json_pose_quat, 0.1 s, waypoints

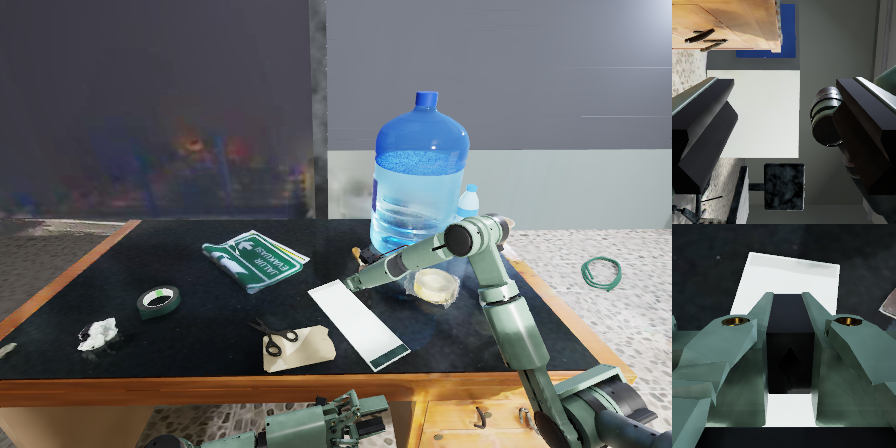R 715 -29 90, 54 49 -68, 68 -74 1, 0. L 446 -73 6, 26 -97 1, 0 1 100, 48. Base. Camera 97 -1 568, 89 1 -46, 2 -100 0
{"right": {"position": [0.715, -0.029, 0.090], "rotation": [0.139, -0.853, -0.336, -0.374], "gripper": 0.000}, "left": {"position": [0.446, -0.073, 0.006], "rotation": [0.704, 0.698, 0.093, 0.090], "gripper": 0.048}, "base": [0.000, 0.000, 0.000]}

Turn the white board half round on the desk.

{"right": {"position": [0.729, -0.025, 0.083]}, "left": {"position": [0.444, -0.076, 0.006], "rotation": [0.706, 0.696, 0.095, 0.090], "gripper": 0.049}, "base": [0.000, 0.001, 0.001]}
